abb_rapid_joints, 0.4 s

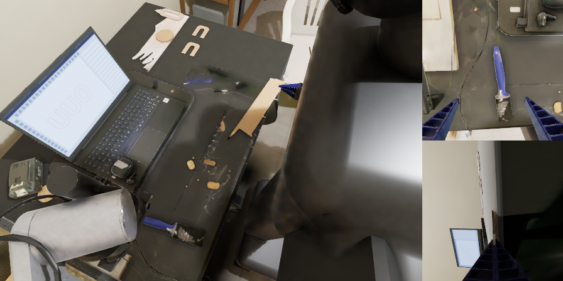R joints 31 -27 14 -39 -21 -84 18, 75 -433 9, 98 -16 -15, -14 4 -99, 3. L joints -32 57 -25 -124 61 100 39, 317 220 132, 13 -6 -99, -5 -100 6, 93. Camera 132 204 698, 15 -42 -90, -94 -35 0
T_ROB_R: MoveAbsJ [30.8,-26.7,14.1,-39.5,-21.0,-83.6,18.2], vmax, fine, tool0;
T_ROB_R: g_MoveTo 2.6;
T_ROB_L: MoveAbsJ [-32.2,56.5,-24.6,-124.2,61.2,100.3,38.6], vmax, fine, tool0;
T_ROB_L: g_MoveTo 93.3;

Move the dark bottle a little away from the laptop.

T_ROB_R: MoveAbsJ [31.1,-26.2,13.4,-39.1,-21.0,-84.7,18.1], vmax, fine, tool0;
T_ROB_R: g_MoveTo 0.0;
T_ROB_L: MoveAbsJ [-38.4,55.5,-33.3,-116.3,64.1,98.5,35.6], vmax, fine, tool0;
T_ROB_L: g_MoveTo 92.6;
